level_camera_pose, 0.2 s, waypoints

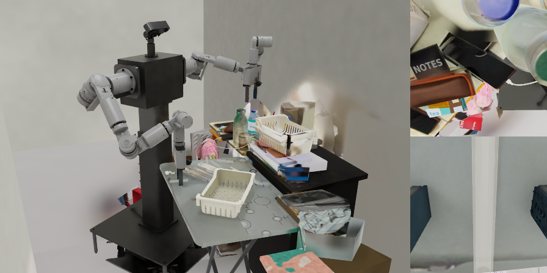R -120 843 1706, 0 100 0, 17 0 -99, 60. L 263 571 2205, -1 100 0, -54 -1 -84, 94. Camera 856, 0 34 94, 100 0 0
R470711677500600500517500401060 L566643801499600500446499416094

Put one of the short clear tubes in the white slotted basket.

R470711677499600500515500401048
